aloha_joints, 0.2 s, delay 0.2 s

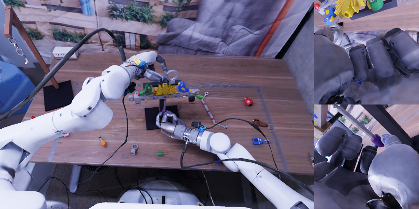R joints -46 -45 -43 -102 -161 -5 -24, 532 8 113, 96 29 -1, 29 -96 -2, 14, tips -45 -153 236, -44 -175 237, -19 -135 143, 4 -133 146, 21 -137 140. L joints 11 49 46 -145 4 70 -22, 533 4 350, 6 -48 -88, 97 22 -5, 5, tips -74 159 212, -75 173 214, -35 141 113, -14 141 110, 7 145 107. Camera 30 10 881, 58 4 -81, 6 -100 0
[0.194, 0.860, 0.811, -2.524, 0.078, 1.217, -0.379, 0.06, -0.074, 0.159, 0.212, -0.075, 0.173, 0.214, -0.035, 0.141, 0.113, -0.014, 0.141, 0.110, 0.007, 0.145, 0.107, -0.795, -0.777, -0.744, -1.777, -2.806, -0.089, -0.421, 0.15, -0.045, -0.153, 0.236, -0.044, -0.175, 0.237, -0.019, -0.135, 0.143, 0.004, -0.133, 0.146, 0.021, -0.137, 0.140]

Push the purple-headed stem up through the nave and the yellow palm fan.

[0.194, 0.857, 0.815, -2.522, 0.079, 1.216, -0.378, 0.00, -0.074, 0.159, 0.212, -0.075, 0.173, 0.214, -0.035, 0.141, 0.113, -0.014, 0.141, 0.109, 0.007, 0.145, 0.107, -0.756, -0.800, -0.790, -1.781, -2.786, -0.090, -0.400, 0.00, -0.045, -0.153, 0.236, -0.044, -0.175, 0.237, -0.019, -0.135, 0.143, 0.004, -0.133, 0.146, 0.021, -0.137, 0.140]
